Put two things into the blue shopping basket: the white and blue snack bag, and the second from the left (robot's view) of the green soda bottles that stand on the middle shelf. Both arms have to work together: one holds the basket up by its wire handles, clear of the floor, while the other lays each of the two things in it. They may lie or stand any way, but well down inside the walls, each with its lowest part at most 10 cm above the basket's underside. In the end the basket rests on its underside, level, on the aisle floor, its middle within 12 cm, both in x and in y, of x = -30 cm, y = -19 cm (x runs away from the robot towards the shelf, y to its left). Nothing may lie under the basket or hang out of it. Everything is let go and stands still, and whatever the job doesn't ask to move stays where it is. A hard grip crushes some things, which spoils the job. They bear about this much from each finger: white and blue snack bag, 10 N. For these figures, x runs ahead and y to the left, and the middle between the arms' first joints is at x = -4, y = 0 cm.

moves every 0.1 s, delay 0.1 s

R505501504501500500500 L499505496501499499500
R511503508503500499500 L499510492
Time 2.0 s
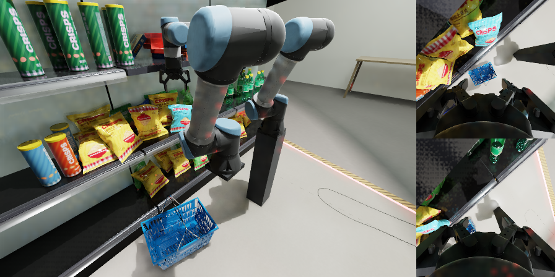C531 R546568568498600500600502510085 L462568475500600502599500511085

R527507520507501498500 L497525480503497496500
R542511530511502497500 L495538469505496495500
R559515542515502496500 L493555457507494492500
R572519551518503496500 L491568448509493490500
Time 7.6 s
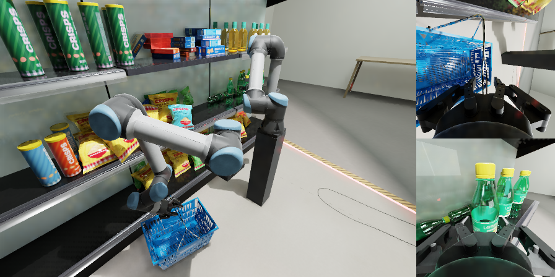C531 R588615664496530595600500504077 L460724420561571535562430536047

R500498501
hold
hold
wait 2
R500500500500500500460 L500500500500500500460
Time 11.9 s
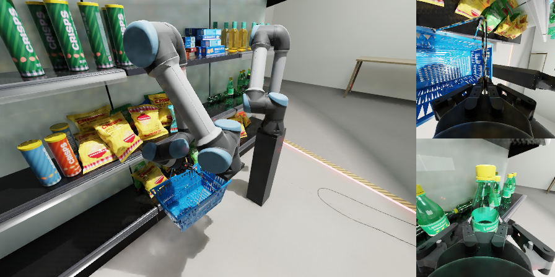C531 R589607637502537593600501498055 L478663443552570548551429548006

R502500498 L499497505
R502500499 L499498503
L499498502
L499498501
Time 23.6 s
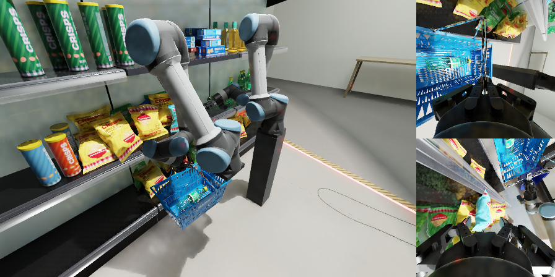C531 R487616531417540460531473409072 L478662445552571547552429548006

R460527484
R461521482
R462517481
R463514481
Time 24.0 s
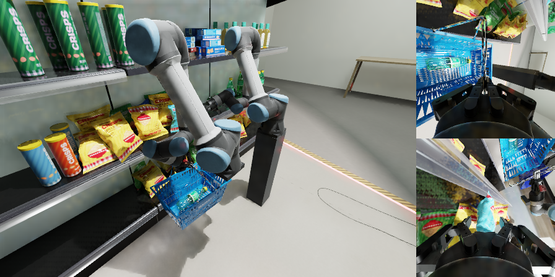C531 R476623528417538459531472409072 L478662445552571547552429548006

R463512481
R463512481
R467510482
R471509484
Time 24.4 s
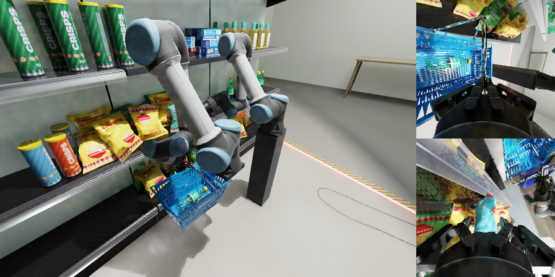C531 R467626524417537459532472410072 L478662445552571547552429548006

R479507488
R487505491
R493504494
R496503496
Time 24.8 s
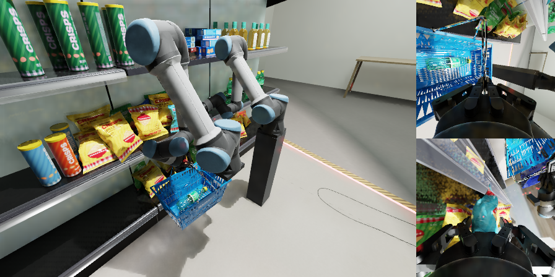C531 R462627521417537459532471410072 L478662445552571547552429548006

R498503497
R499502498
R500502498
R500501498
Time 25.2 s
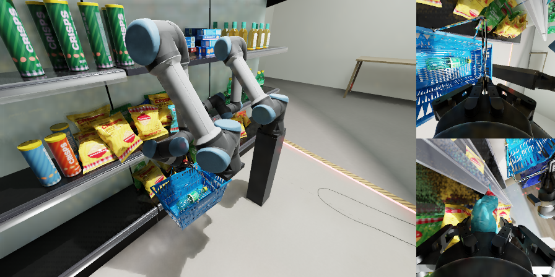C531 R462627521417537459532471410072 L478662445552571547552429548006

hold
hold
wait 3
R500500501500500500477
R500500501500500500477
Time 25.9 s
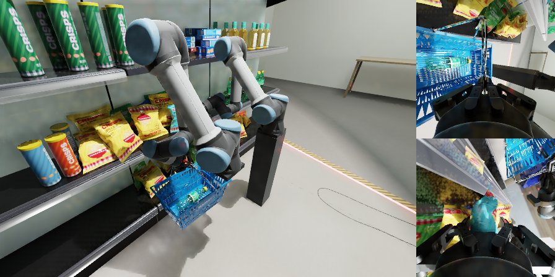C531 R462628520417538459532471410072 L478662445552571547552429548006

R500500501500500500477
hold
R500500501500500500487
hold
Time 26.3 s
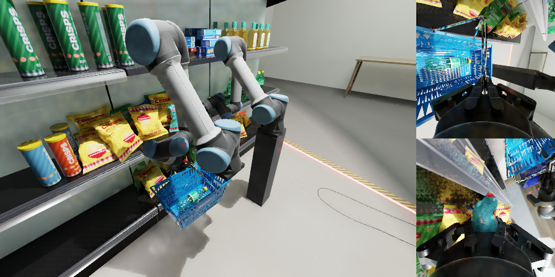C531 R462628520417538459532471410049 L478662445552571547552429548006

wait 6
R503493498
R506486496
R508480494
R511475492
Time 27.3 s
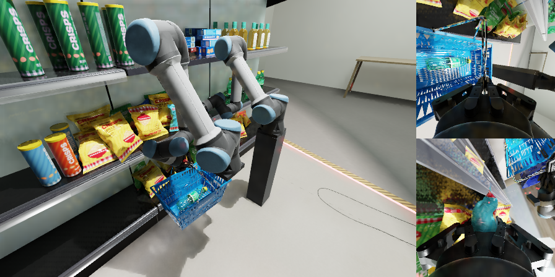C531 R462626520417538459532471410049 L478662445552571547552429548006

R509480493
R507485495
R504491497
R503495498
